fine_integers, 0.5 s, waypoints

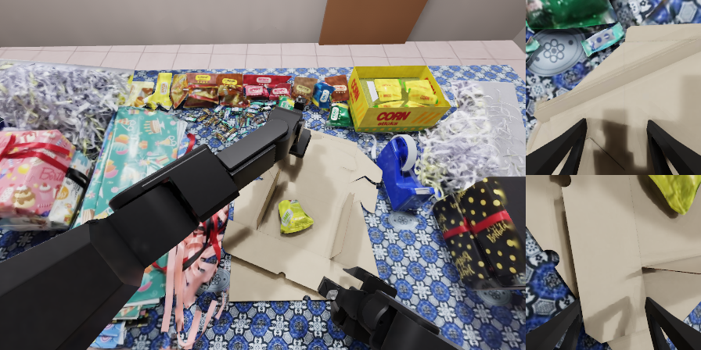R 262 -136 32, 48 22 -85, 81 -49 33, 60. L 624 -49 22, 33 -15 -93, -40 -92 0, 60. Base. Camera 220 24 558, 50 0 -87, 0 -100 0
26213,-13635,3207,25158,15585,8426,5964,62357,-4932,2161,29525,-6140,5511,5976,0,0,0

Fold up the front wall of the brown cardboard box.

26686,-13723,4033,25475,15508,8378,5954,62259,-4543,1874,29617,-6149,5260,5960,0,0,-6
